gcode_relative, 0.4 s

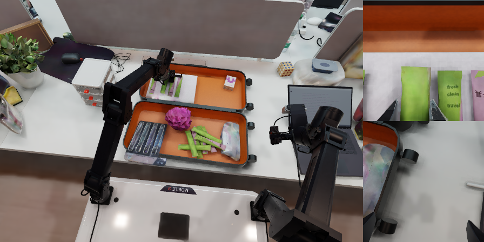R 252 -353 187, 56 10 -83, 17 -99 0, 88. L 595 133 55, 57 -4 -82, -4 -100 2, 25. Camera -139 -3 842, 52 4 -85, 10 -99 2

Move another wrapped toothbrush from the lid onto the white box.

T2 G91 G1 X0.5 Y-0.1 Z-5.4 A1.5 B4.1 C0.0 S40.3
